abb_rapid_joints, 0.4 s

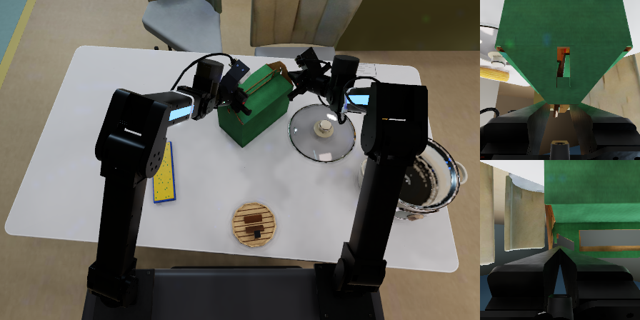R joints -3 134 85 19 -39 -25, 586 -182 206, 69 59 -41, -65 76 1, 0. L joints -22 134 88 7 23 17, 523 -35 202, 50 -60 -62, 76 65 -1, 25. Camera -3 -4 912, 40 -2 -92, -4 -100 0
T_ROB_R: MoveAbsJ [-3.3,134.4,85.0,19.0,-39.5,-25.3], vmax, fine, tool0;
T_ROB_R: g_MoveTo 0.0;
T_ROB_L: MoveAbsJ [-22.3,133.6,88.1,7.1,22.9,16.6], vmax, fine, tool0;
T_ROB_L: g_MoveTo 25.2;

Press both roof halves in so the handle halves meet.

T_ROB_R: MoveAbsJ [1.0,135.4,85.4,14.8,-32.7,-26.2], vmax, fine, tool0;
T_ROB_L: g_MoveTo 26.4;
